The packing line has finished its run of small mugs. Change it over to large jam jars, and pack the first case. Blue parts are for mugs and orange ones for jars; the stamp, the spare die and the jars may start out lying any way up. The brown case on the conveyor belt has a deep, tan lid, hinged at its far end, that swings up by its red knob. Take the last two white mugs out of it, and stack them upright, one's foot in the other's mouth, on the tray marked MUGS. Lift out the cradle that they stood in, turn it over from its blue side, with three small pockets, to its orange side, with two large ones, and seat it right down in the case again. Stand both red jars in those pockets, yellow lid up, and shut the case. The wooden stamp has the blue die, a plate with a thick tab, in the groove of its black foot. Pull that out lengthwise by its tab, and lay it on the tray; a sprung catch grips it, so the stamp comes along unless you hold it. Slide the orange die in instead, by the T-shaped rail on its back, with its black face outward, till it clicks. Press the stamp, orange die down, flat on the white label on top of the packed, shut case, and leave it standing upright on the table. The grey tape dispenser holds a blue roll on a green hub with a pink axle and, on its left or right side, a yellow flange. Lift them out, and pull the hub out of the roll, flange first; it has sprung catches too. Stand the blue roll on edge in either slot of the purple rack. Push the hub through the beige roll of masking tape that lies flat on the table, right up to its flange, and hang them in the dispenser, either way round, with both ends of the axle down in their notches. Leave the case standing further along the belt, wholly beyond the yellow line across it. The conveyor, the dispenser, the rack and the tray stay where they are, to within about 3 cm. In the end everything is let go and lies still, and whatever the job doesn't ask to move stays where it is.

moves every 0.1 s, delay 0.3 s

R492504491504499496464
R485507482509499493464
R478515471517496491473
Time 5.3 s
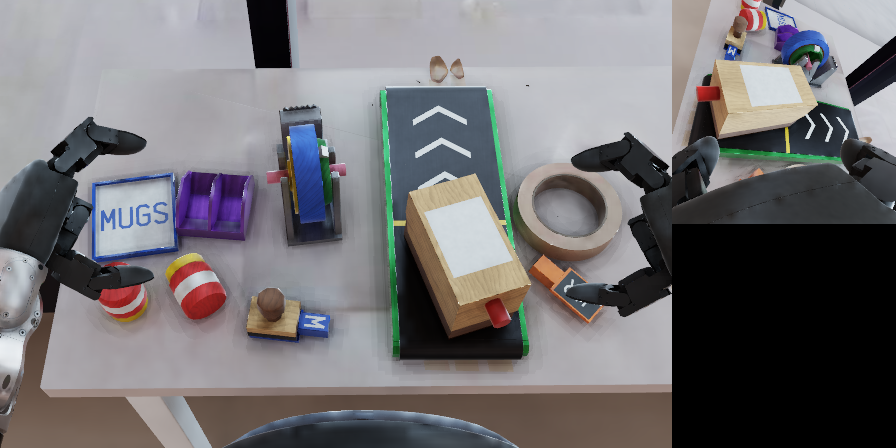C559 R552636336427559534505455589095e574624261 L461633339587540528490458590095e436627264

R476518467524493492487
R476518471525492495495
R476516477523492497500
R480512488515494498500
R483509494509495498500
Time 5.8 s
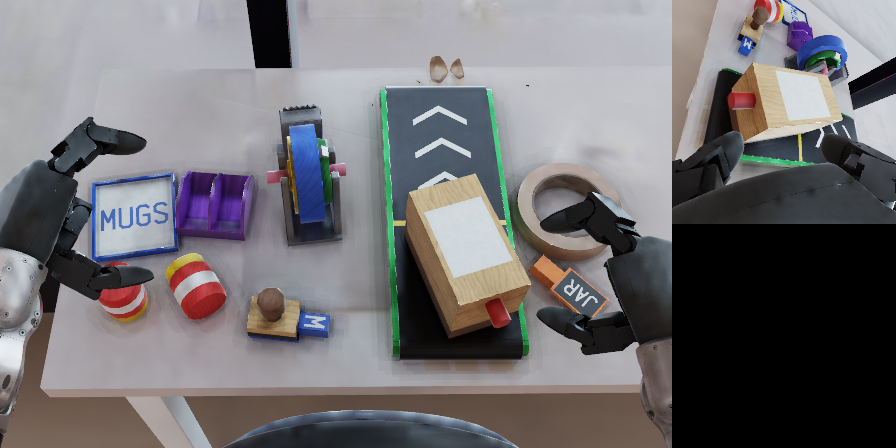C559 R546642327432558544498438579062e571626253 L461633339587540528490458590095e436627264

R489505498503497499500
R493503499
R497501499
R497501499
R498501499
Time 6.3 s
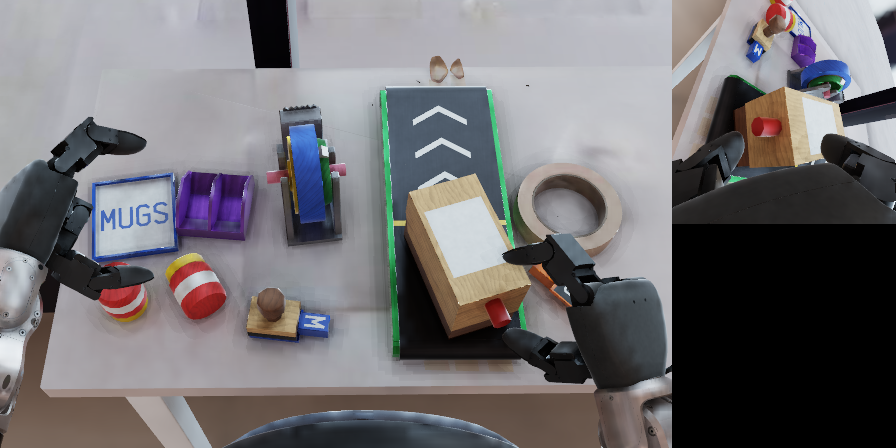C559 R539646323430551550492425565062e568629251 L461633339587540528490458590095e436627264

R498501499
R498501499
R498501499
R498501499
R498501499
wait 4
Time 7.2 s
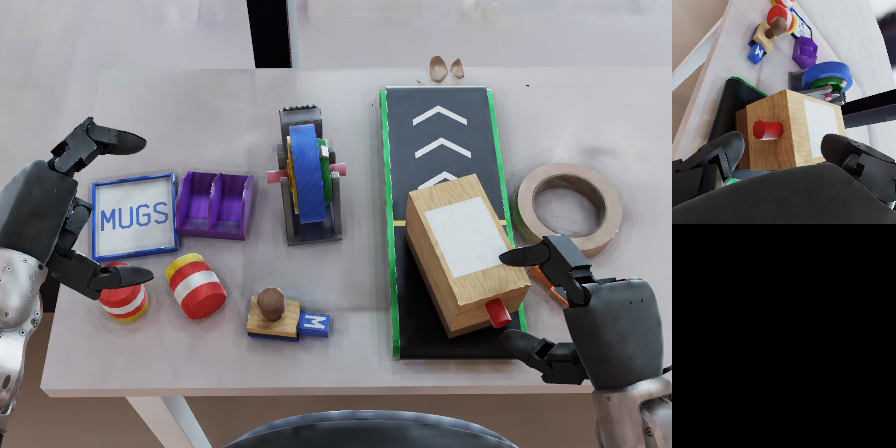C559 R538646323430551550491425565062e568630251 L461633339587540528490458590095e436627264

R493498507
R486497514
R487485513500500499500
R493475508499500497500
R494460510500499496500
R495453514501500496500
R493452520501500495500
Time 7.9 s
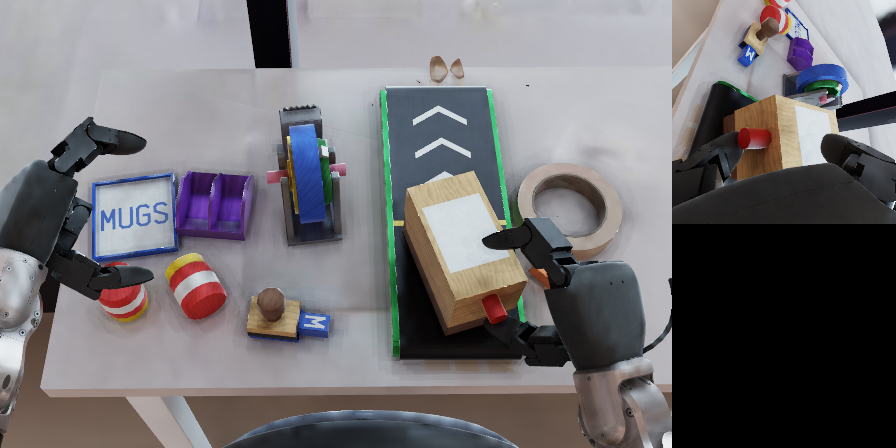C559 R535644326430552549490425566062e566631254 L461633339587540528490458590095e436627264

R492454524500500495500
R490460530499499495500
R489465533499500495500
R487474537498500495500
R486481540497500495500
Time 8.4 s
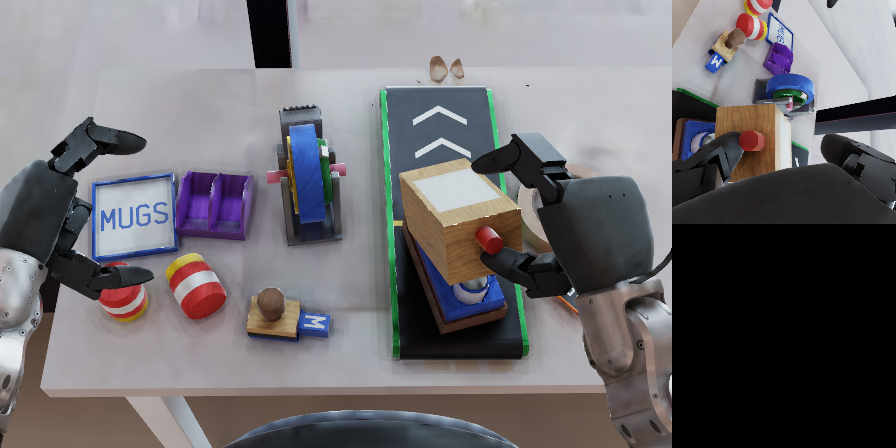C559 R531625335434558548483426565062e568629263 L461633339587540528490458590095e436627264

R485489544497500495500
R485495546497500494500
R485503547498500494500
R485506547498500493500
R487511541498500494500
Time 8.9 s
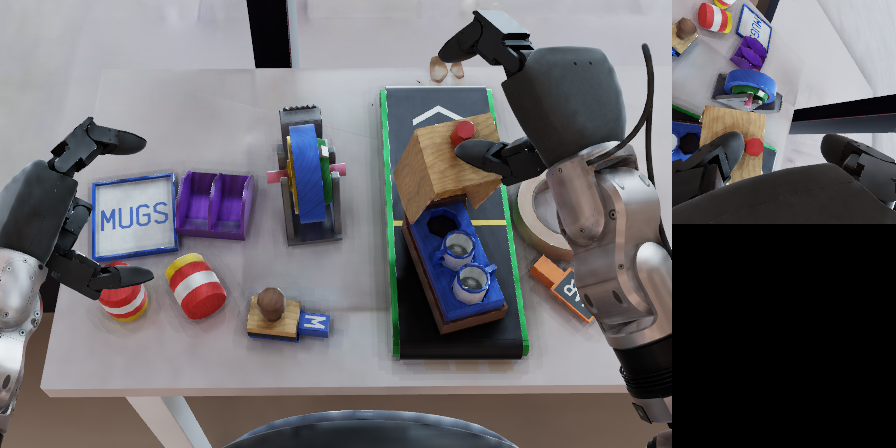C559 R524613352436562546477428565062e564623284 L461633339587540528490458590095e436627264

R490514536498500494500
R493513527499500496500
R496510521500500497500
R498506512
R499502507
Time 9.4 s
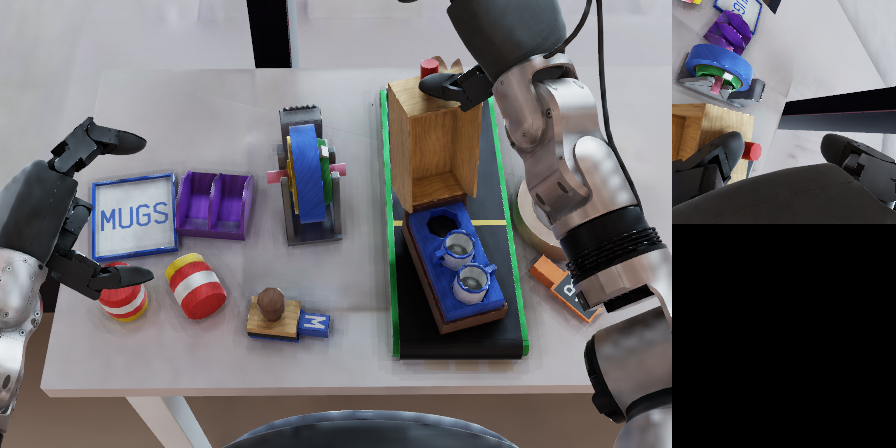C559 R517617370441568543470432567062e554614298 L461633339587540528490458590095e436627264

R499498504
R498497504
R498497504
R498497504
R498497503
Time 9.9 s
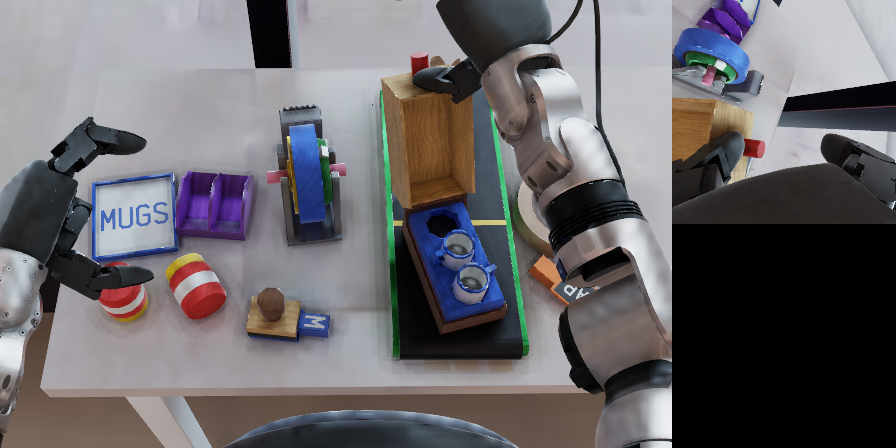C559 R517620374442569543469433567061e549610302 L461633339587540528490458590095e436627264

R498497503501500498500
R498497502
R498497502
R498496501
R498496501
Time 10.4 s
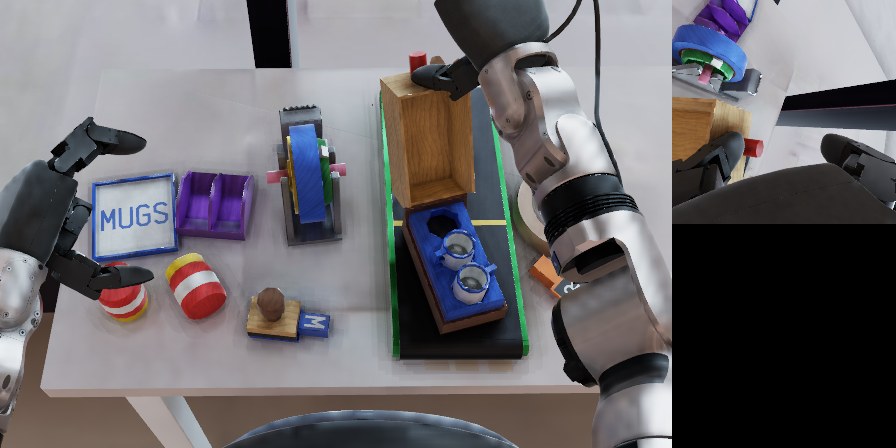C559 R517620375442569543469432567061e548609303 L461633339587540528490458590095e436627264

R498496501
R499496501
R499496501
R498496501
R498496501
R499496501
R499496501
R498496501
R498496501
R501491498
R503487495
R513479492
R521474492500499500500
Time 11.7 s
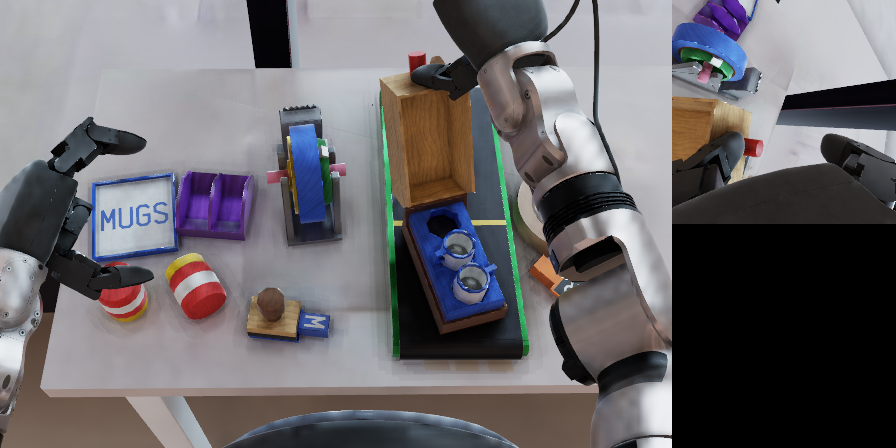C559 R517621375443570543469433567061e548609302 L461633339587540528490458590095e436627264

R529471493
R530472494
R525477496502499502500
R519479497503499503500
R508485498502499503500
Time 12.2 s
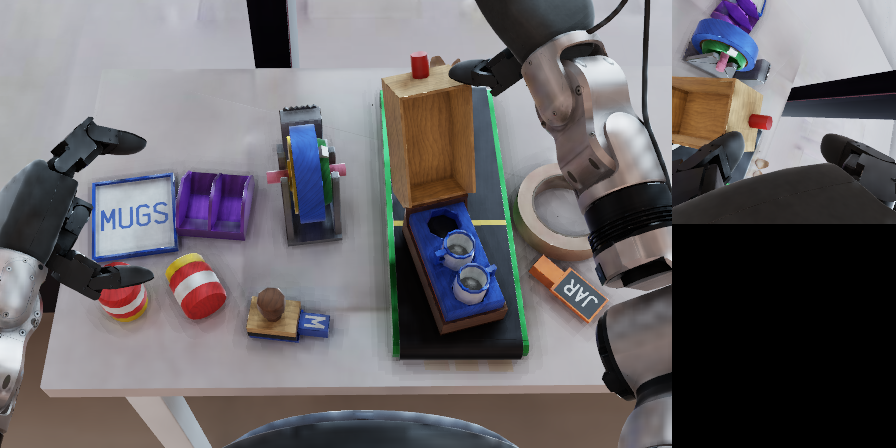C559 R525615372445572542467435568061e556610300 L461633339587540528490458590095e436627264

R504489499
R500491500
R501492501
R501492501
R501492501
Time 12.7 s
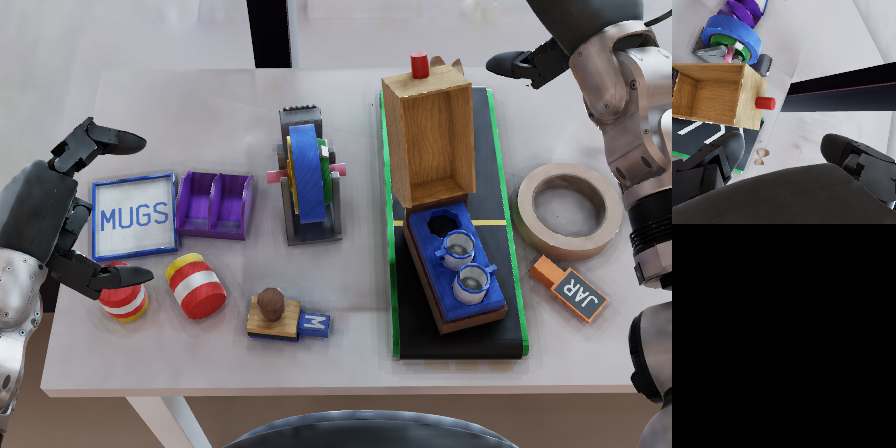C559 R531611370444571542467434567061e560609298 L461633339587540528490458590095e436627264

R501492501
R501492501
R502492501
R501493501
R500494501
R500495501
R500495501
R500495501
R500495501
R500495501
R500496501
R500496500
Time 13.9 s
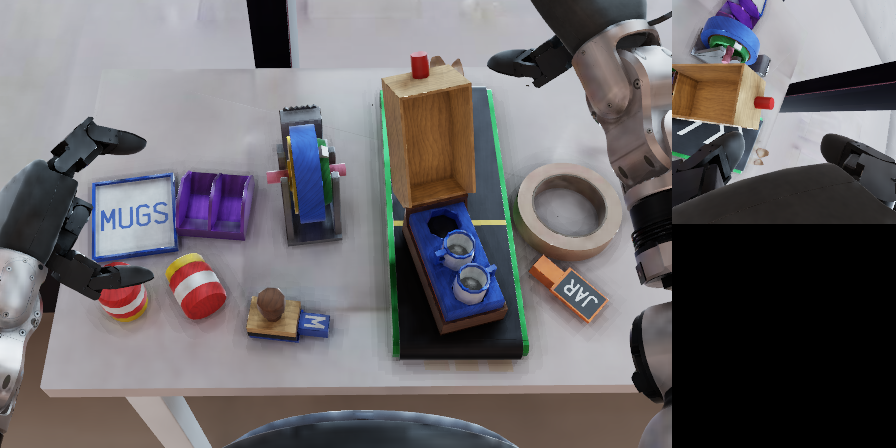C559 R531610370443571542467433567061e560609298 L461633339587540528490458590095e436627264

R500497500
R500497500
R500498501
R500498501
R501498501
R500497500
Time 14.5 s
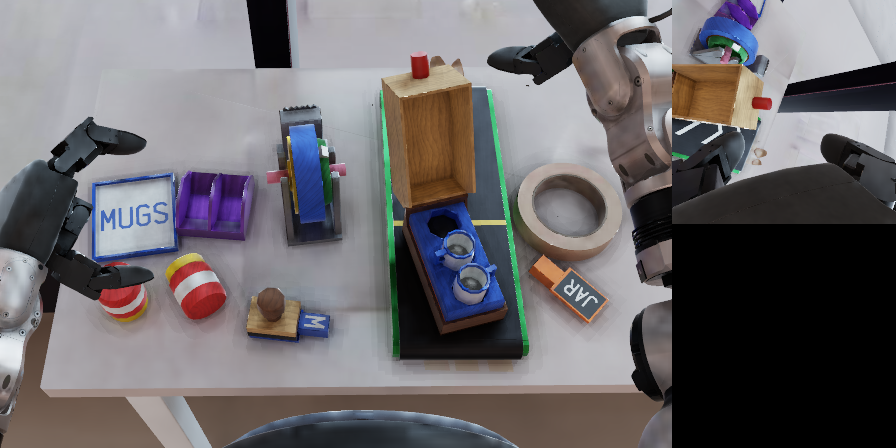C559 R531610370443570543467433567061e560608298 L461633339587540528490458590095e436627264

R500497500
R499497500
R500497500
R500497500
R500498500
R500498500
R500498500 L507496499501506505460
R500498500 L515493499501512509460
L530495498503522516460
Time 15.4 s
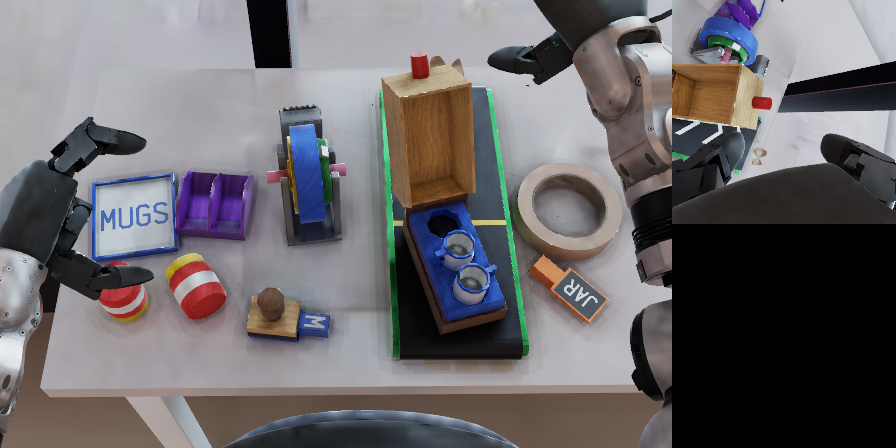C559 R531610370443570543467433567061e560608298 L461633339587540528490458590095e436627265

L541500496503529520472
L549507495504532523484
L552512494503533524493
L555515494504533524500
L557516493504533524500
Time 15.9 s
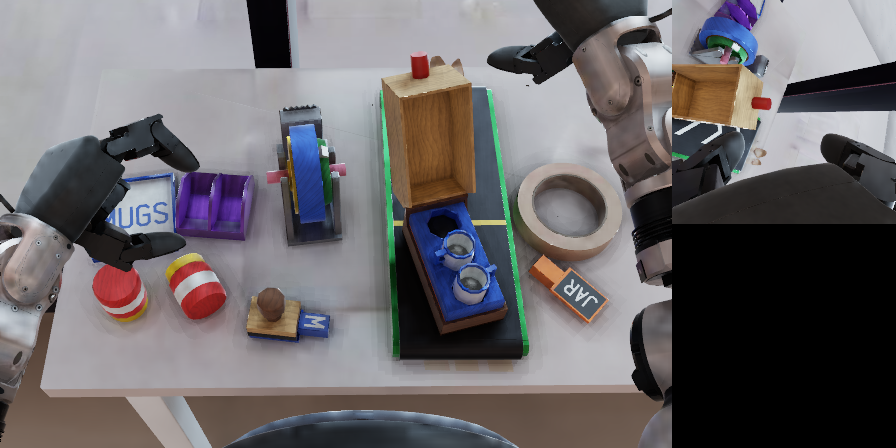C559 R531610370443570543467433567061e560608298 L472630338584554508522454586049e436625271

L559519492504533523500
L560518493505533523500
L561518494506534523500
L561518494507533524500
L557520494507531524500
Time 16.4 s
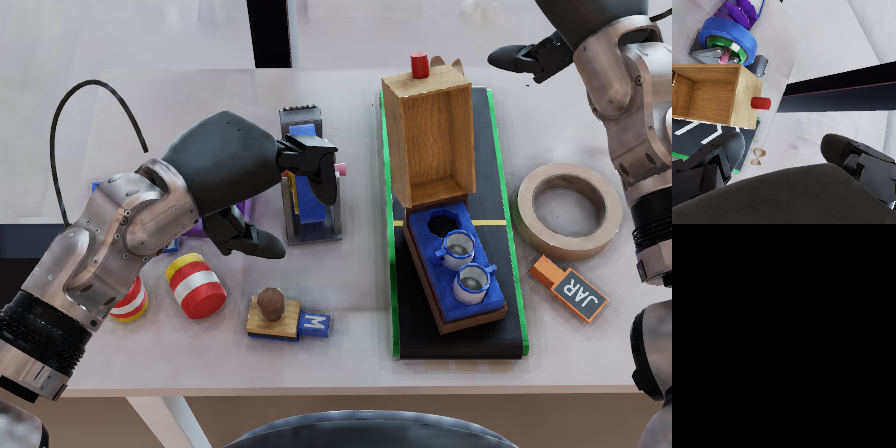C559 R531609370443570543468433567061e560608298 L498634334557579478573463557046e444622287

L555518495509530522500
L542516497508525519500
L531514498507520516500
L517511500505513511500
L510507500503509508500
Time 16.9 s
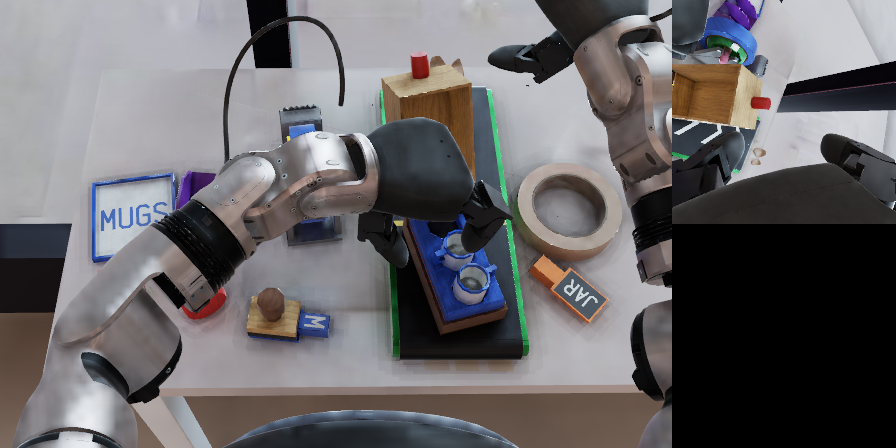C559 R531609370443570543468433567061e560608298 L525640330517594471599485508046e466615303

L502504502502503505500
L501501502501501503500
L500499502
L500498502
L501497501
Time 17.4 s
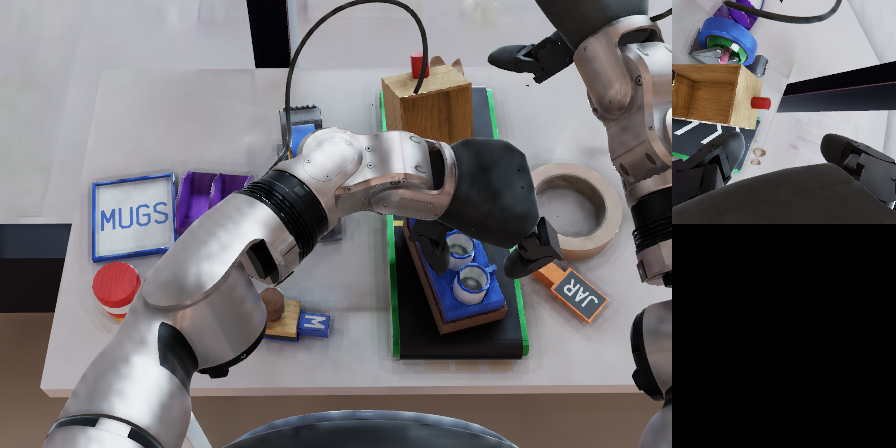C559 R531609370443570543468433567061e560608298 L532644329500597475600497491046e480608305

L501497501
L501497501
L501498501
L501498501
L501498501
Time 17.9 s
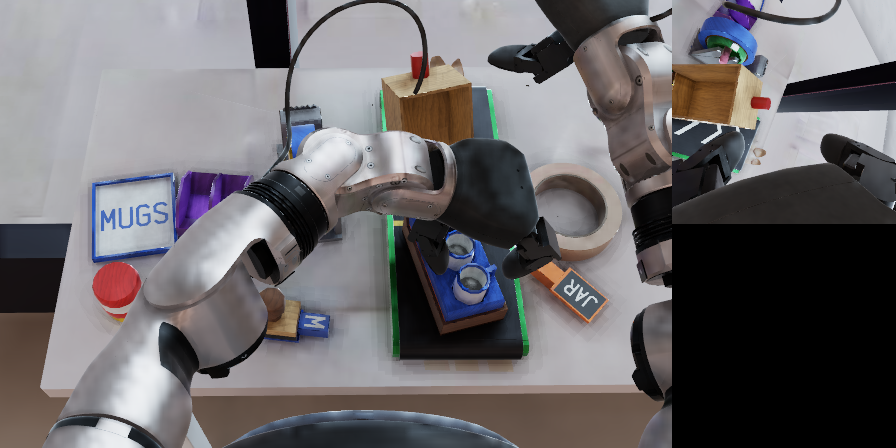C559 R531609370443570543468433567061e560608298 L532644329500597475600498491046e480608305

L501498501
L501498501
L501498501
L501506499502501500500
L501514497
L501518496
L500517496
L500513497
L499509498
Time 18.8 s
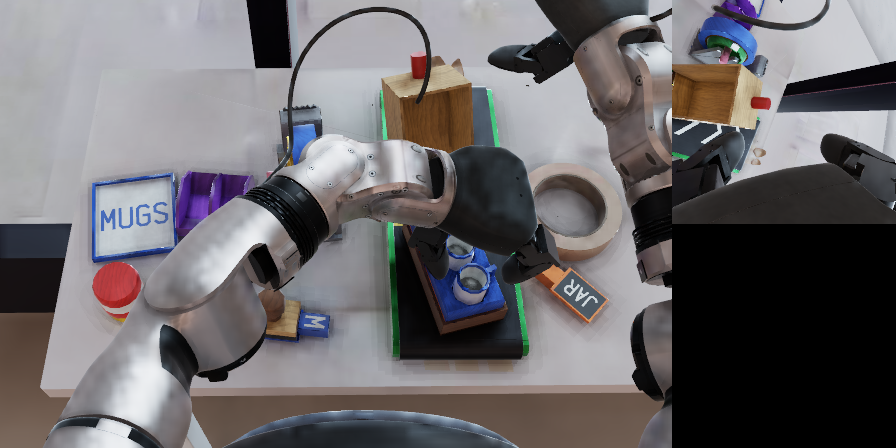C559 R531609370443570543468433567061e560608298 L532647328500597476599498490046e480609305

L500505499
L500503500
hold
hold
hold
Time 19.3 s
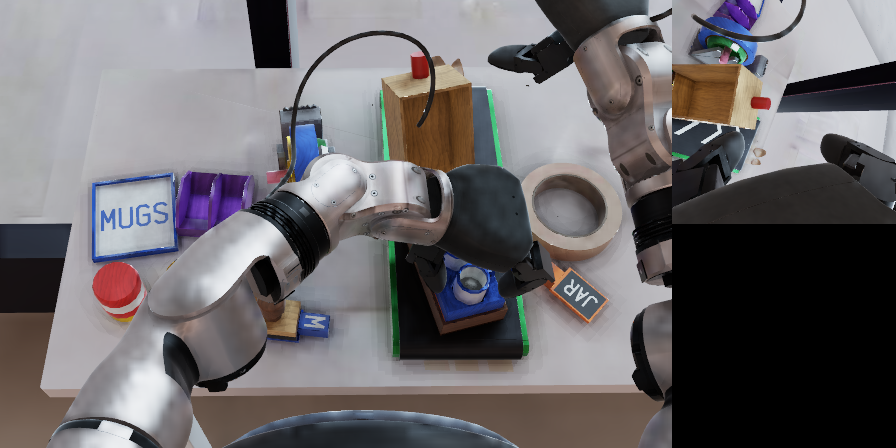C559 R531609370443570543468433567061e560608298 L532651327500597477599498490046e481611304

hold
L500500499500500500460
L500500500500500500460
L500500499500500500467
L500500500500500500475
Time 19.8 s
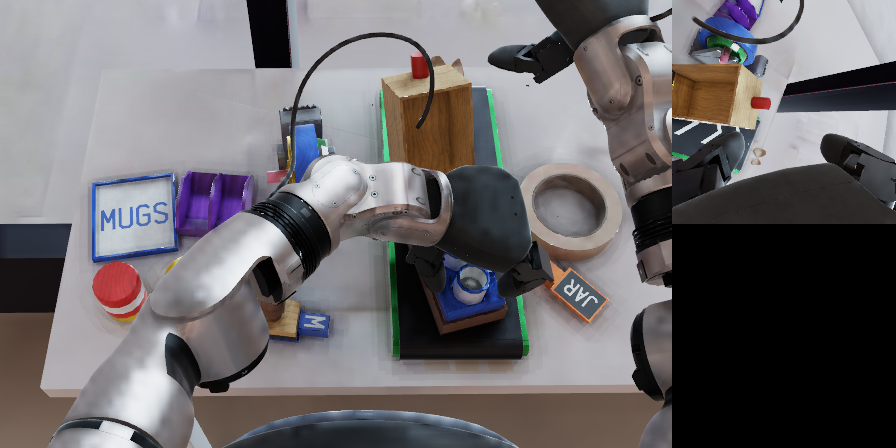C559 R531609370443570543468433567061e560608298 L532651327500597477600498491040e481611304

L500500500500500500475
L500500500500500500475
hold
hold
hold
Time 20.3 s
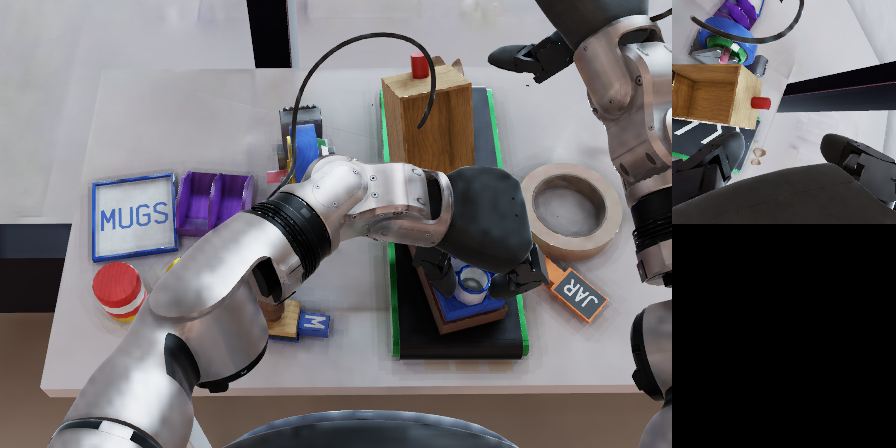C559 R531609370443570543468433567061e560608298 L532651327499597477599498490028e481611304

hold
L500496500
L500493500
L501489500
L502487499
L502482499
L502477500
L497465502500496497490
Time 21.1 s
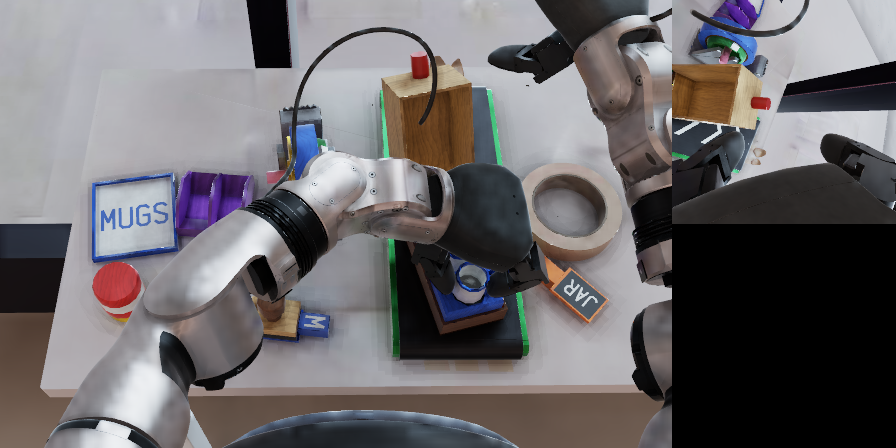C559 R531609370443570543468433567061e560608298 L532649327498597478599500489028e479610304

L493456504500492496490
L477453511501486495490
L465456515501483494490
L452468521500479494490
L448479522500478494490
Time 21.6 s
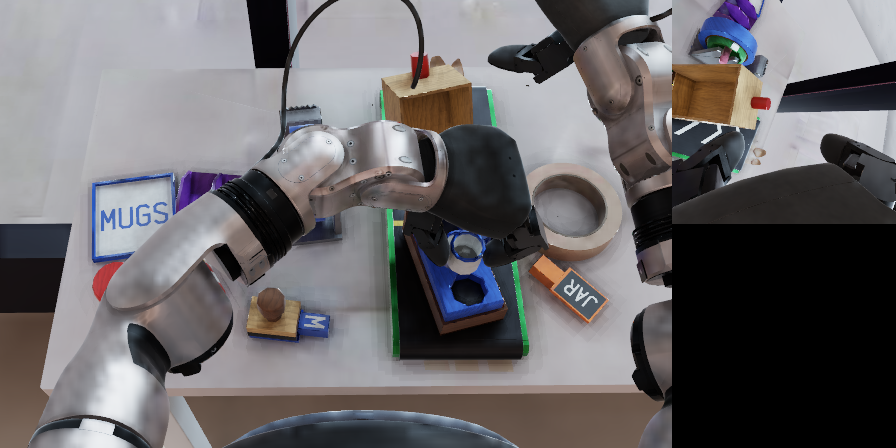C559 R531609370443570543468433567061e560608298 L529637329499598480600500496028e473609305

L443491524500475495490
L443498523500475495490
L441504523500473495490
L440508523500472496490
L440513523500470497490
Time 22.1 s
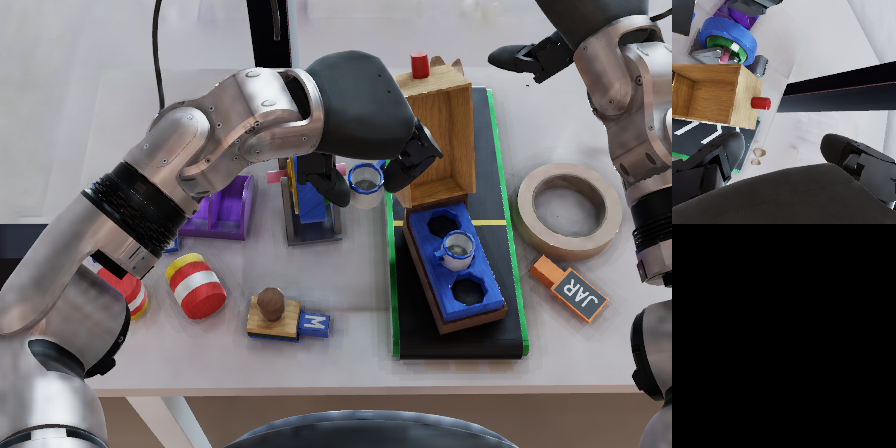C559 R531609370443570543468433567061e560608298 L506629340510598482595496530028e456609303

L440517523500469498490
L439523521499466498490
L437526520499464499490
L441532517499464500490
L443535516498463501490
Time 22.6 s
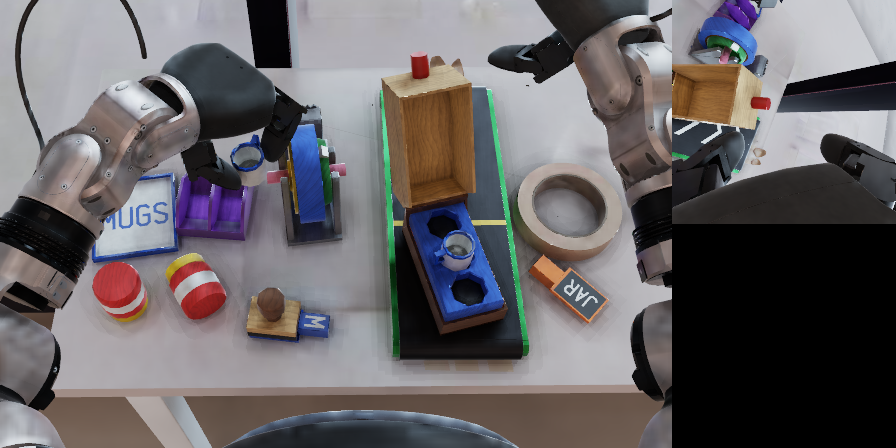C559 R531609370443570543468433567061e560608298 L481636350520597486574494567028e446612296

L453537511498466502490
L462537508498470502490
L473533504499477502490
L480529501498482502490
L487520500499489503490
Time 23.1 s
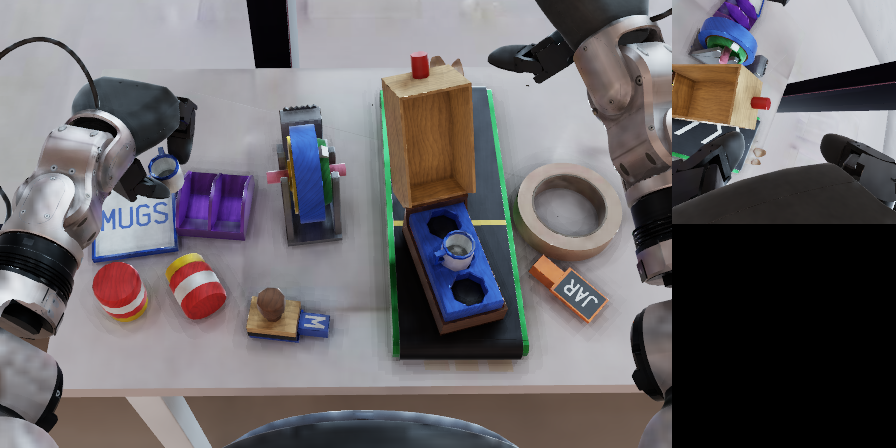C559 R531609370443570543468433567061e560608298 L461651358525597494532497595028e446616294

L491514499499493502490
L493506500500496502490
L496502500
L496500500
L497500500
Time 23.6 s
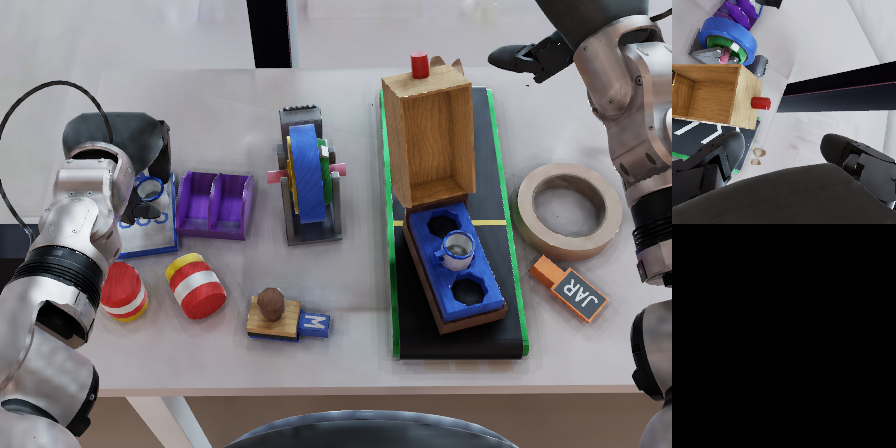C559 R531609370443570543468433567061e560608298 L456661359525597498512499599028e450619295

L497500500
L497500500
L497500500
L497500500
L498499500
L498499500
hold
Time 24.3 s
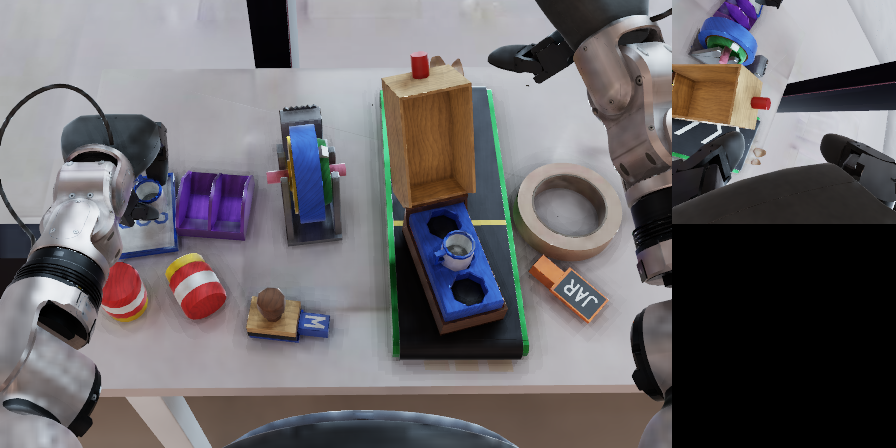C559 R531609370443570543468433567061e560608298 L455661359525597498511499599028e450619295

L497500500
L497500500
L496503499500500503490
L495506499500501504490
L495509499500501504490
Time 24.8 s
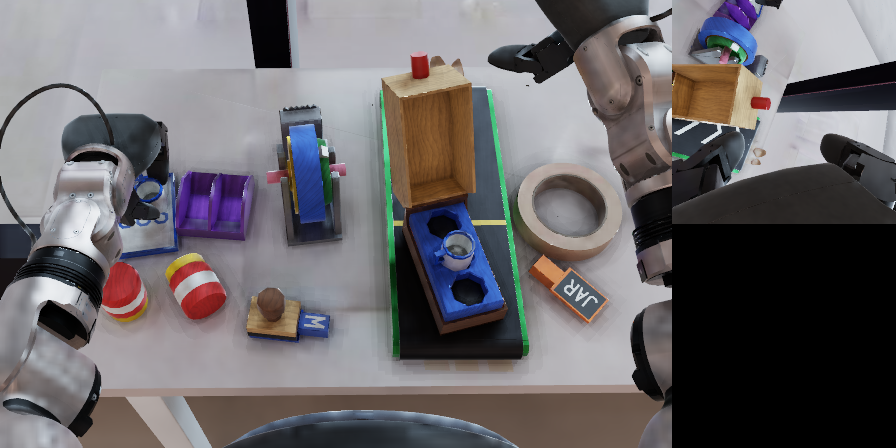C559 R531609370443570543468433567061e560608298 L455661359525597498511499599028e451619295

L495511499
L496506500
L496503499
L497502498
L497502498
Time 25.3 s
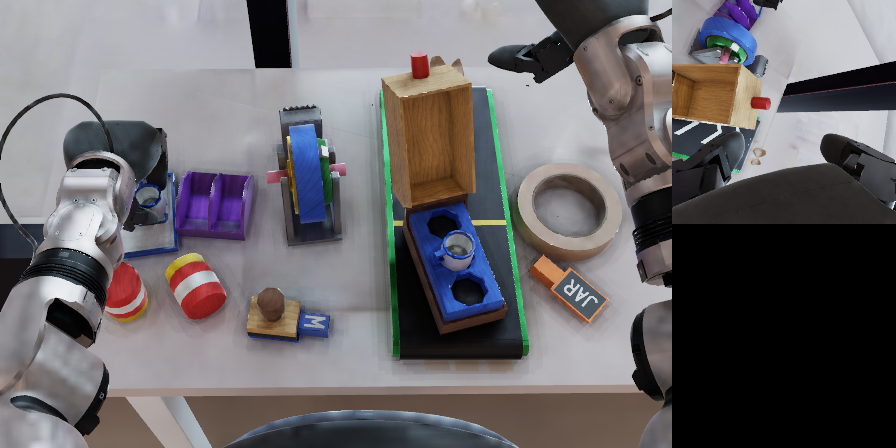C559 R531609370443570543468433567061e560608298 L455664360523597499511498599028e452619296

L497502498
L497502498
L497502498
L497502498
L498502498
L498502498
L498502498
L498502498
L498502498
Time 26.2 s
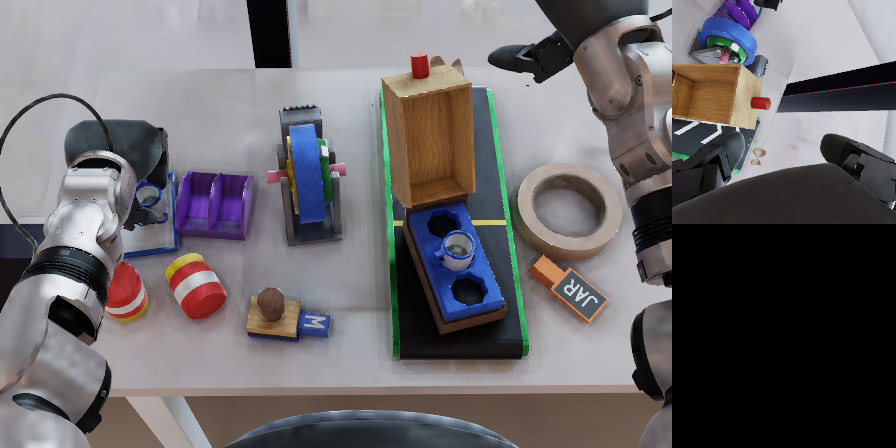C559 R531609370443570543468433567061e560608298 L455664360523597499512498599028e452619296

L498502498499500500523
L498502498499500500523
L499502499499500500520
L499500500500499500513
L499499501500499500510
L501498502501500500508
L500498501500500500507
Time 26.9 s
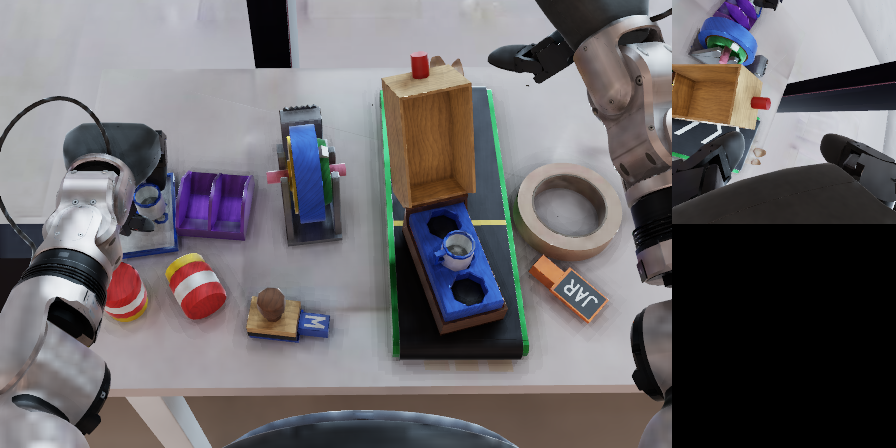C559 R531609370443570543468433567061e560608298 L454665359522597498512500599038e452619296

L501498501501500500506
L501498501501500500505
L500498502501500500505
L499498502501500500505
L499498501500500500505
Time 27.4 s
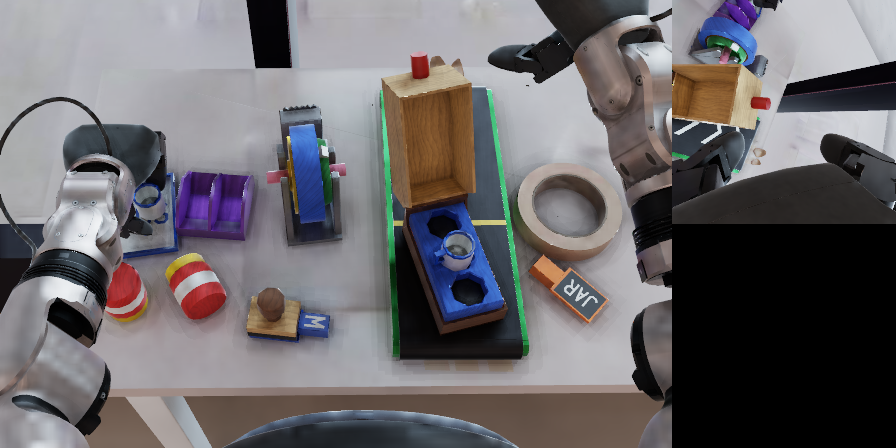C559 R531609370443570543468433567061e560608298 L454665359522597498512500599042e452619296

L501497502501501500505
L501497502501500500505
L501490504501500500505
L501483506501500500505
L504475505501500500505
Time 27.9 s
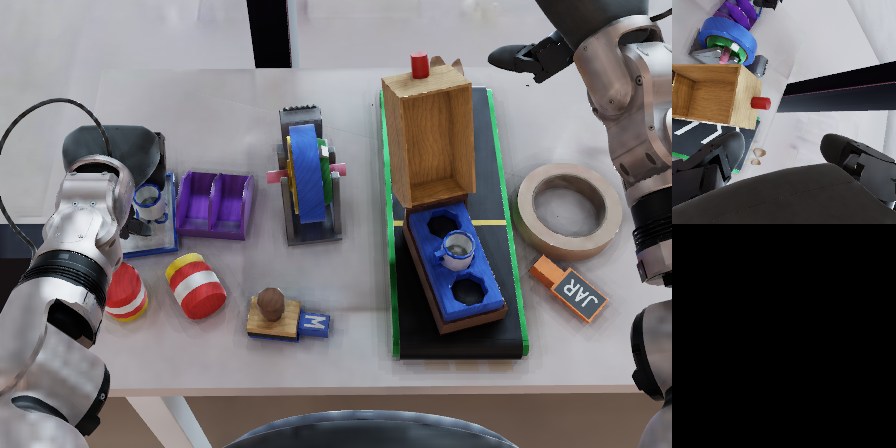C559 R531609370443570543468433567061e560608298 L454665359522598497512500599042e452619296

L507470503501500499505
L517461494501503494505
L525456484500504489505
L535450475501505484505
L544450471501506481505
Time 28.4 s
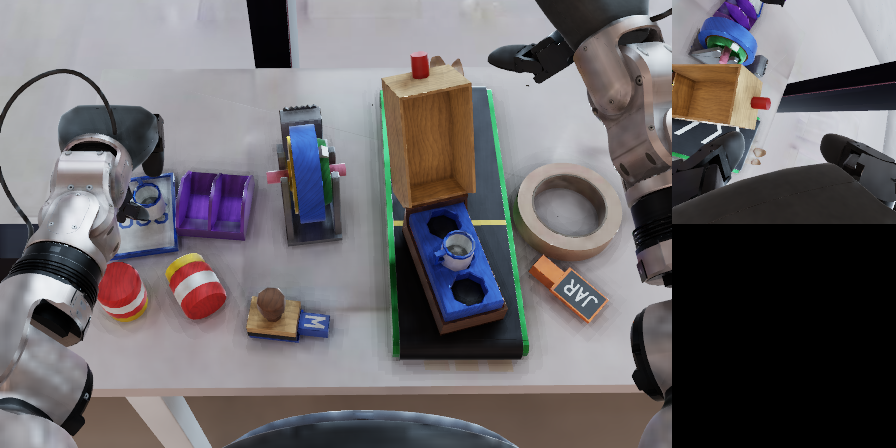C559 R531609370443570543468433567061e560608298 L455657359521598496512501599042e449618294

L548452468501506480505
L549454467501506480505
L551461468500505481505
L553465469500505481505
L557475472498504482505
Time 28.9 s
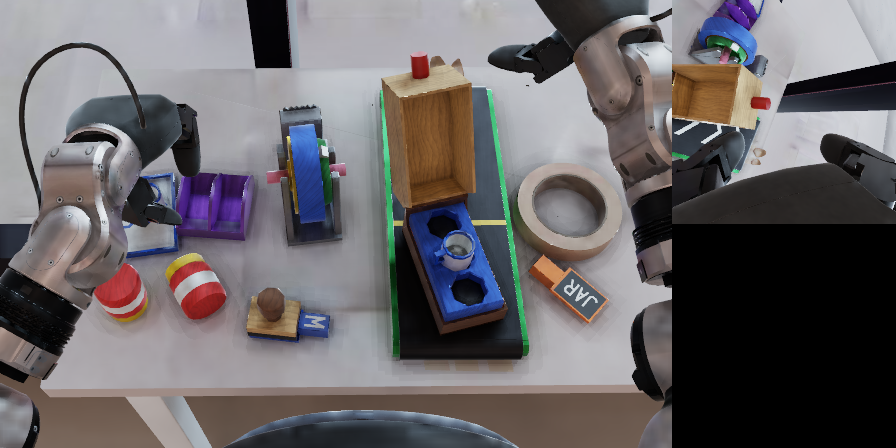C559 R531609370443570543468433567061e560608298 L470639346541591491520500598042e442619288

L560481476499504484505
L562494485499501488500
L562506493498500490500
L558520505498498494500
L552530515498496497500
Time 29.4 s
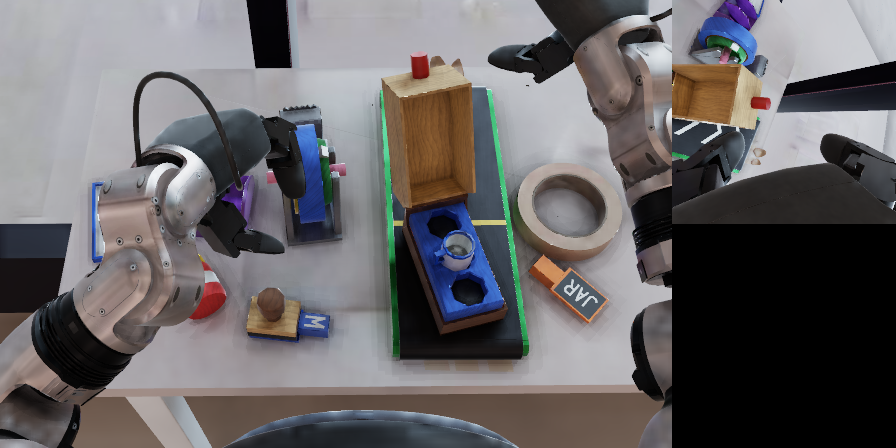C559 R531609370443570543468433567061e560608298 L495627333562577484528498596042e449623290

L541532521499496501500
L532532523500495503500
L522526518500497503500
L516520514
L510512510
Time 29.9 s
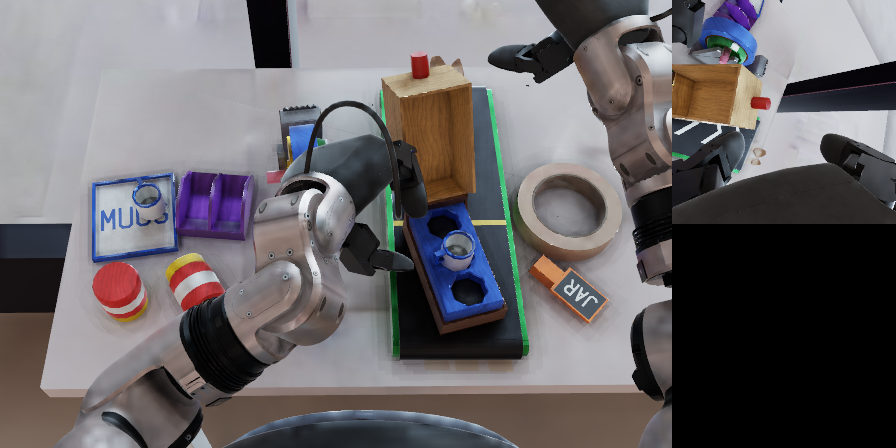C559 R531609370443570543468433567061e560608298 L519637335568571483526499597042e468628294

L509508506
L506503503
L505499502
L504497501
L504497500
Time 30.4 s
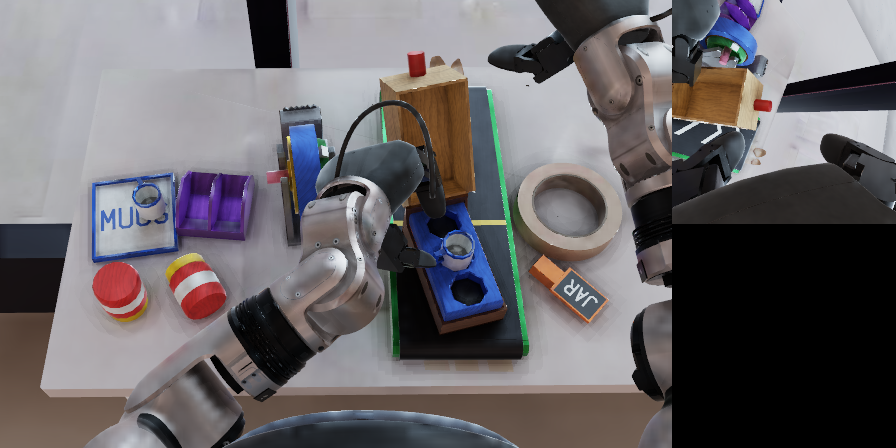C559 R531609370443570543468433567061e560608298 L524645340566573484523500597042e474628293

L504496500
L504496500
L504496500
L504497499
L504497499
L503497500
L503497500
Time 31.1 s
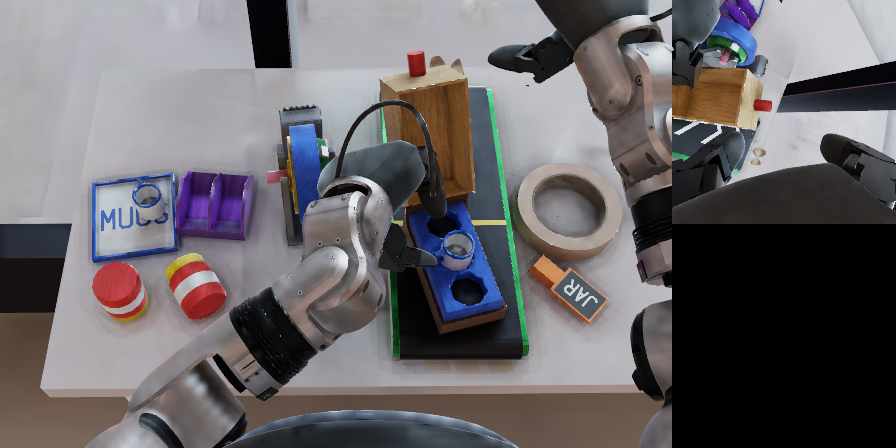C559 R531609370443570543468433567061e560608298 L524645340566573484523500597042e475628293

L503497500
L503497500
L502497500
L501499500
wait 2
L502499499
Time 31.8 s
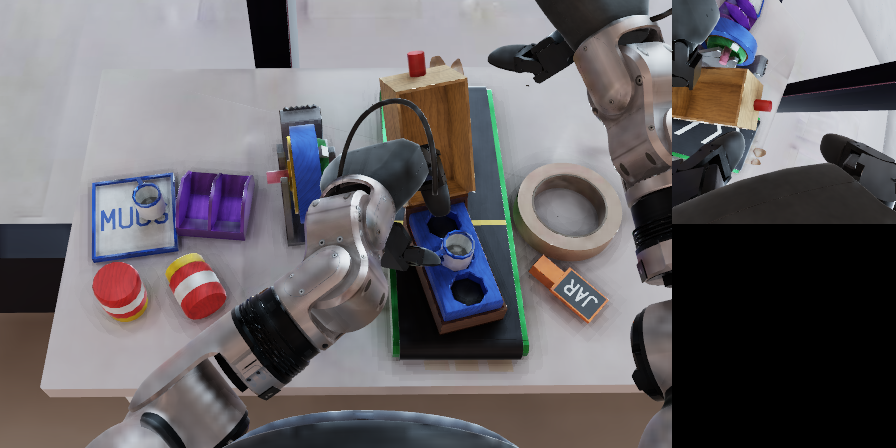C559 R531609370443570543468433567061e560608298 L525645340567573484523500597042e475628294

L502498500
L502498500
hold
L501502499
L502503498500501500500
L506506497
L509509496
L512512495499501500500
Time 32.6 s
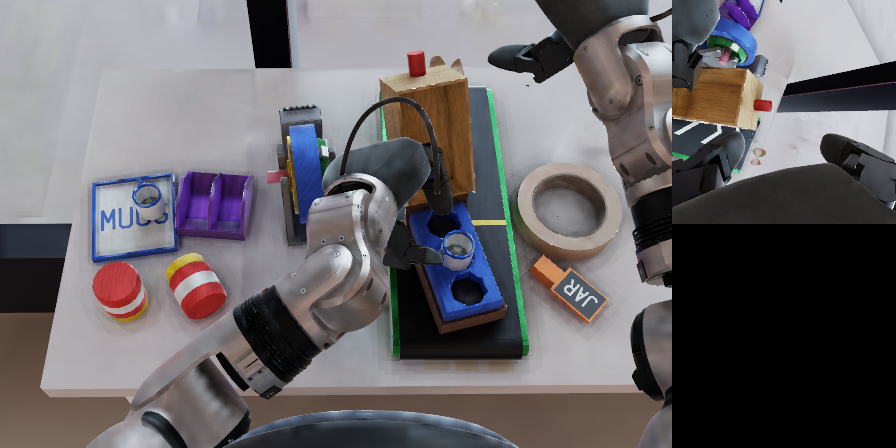C559 R531609370443570543468433567061e560608298 L525644340567573485523499597042e476628294

L513514495
L510513496
L507511497
L505508497
L505506497
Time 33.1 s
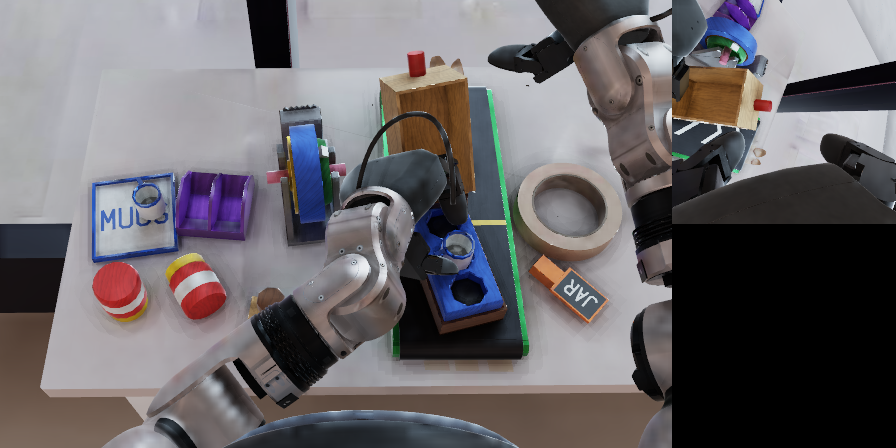C559 R531609370443570543468433567061e560608298 L530647339568572484524499597042e478628292

L503504497
L502503497
L501502497
L501502497
L501502497
